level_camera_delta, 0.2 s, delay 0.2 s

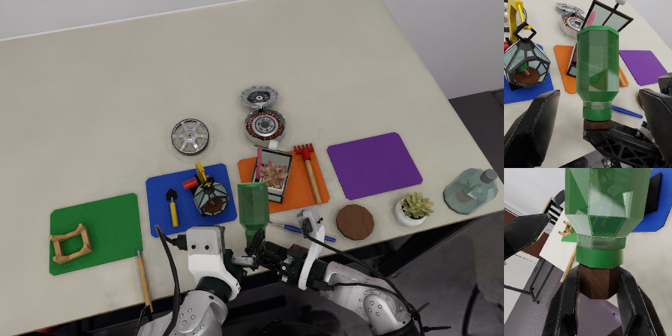R 5 636 186, -89 18 42, 40 75 52, 30. L -19 567 192, 30 39 87, 91 -38 -15, 67. Camera 712, 0 88 48, 100 0 0

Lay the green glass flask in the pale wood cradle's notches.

R500500500500500500470 L513515536497503501499
